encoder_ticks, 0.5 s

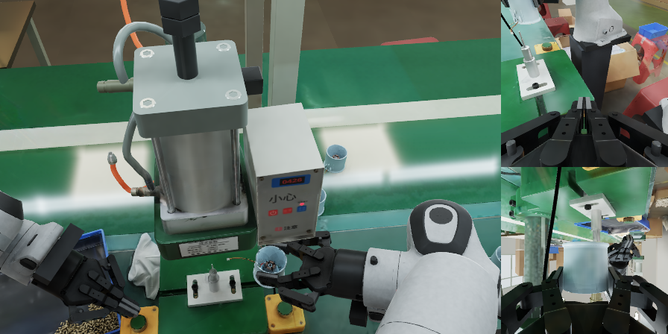R joints 51 -83 -110 -167 151 207 -131, 222 -98 185, 40 88 -25, -91 41 -1, 49. L joints -27 -6 46 -165 -38 111 117, 200 148 121, -36 -77 -53, -91 42 0, 1. Camera -147 -20 844, 66 -8 -75, -12 -99 0
2629,1099,797,149,3768,4398,559,49,1742,1982,2569,165,1619,3312,3384,1

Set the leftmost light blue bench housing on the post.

2864,1089,840,169,3793,4296,614,9,1742,1982,2569,165,1619,3312,3384,0
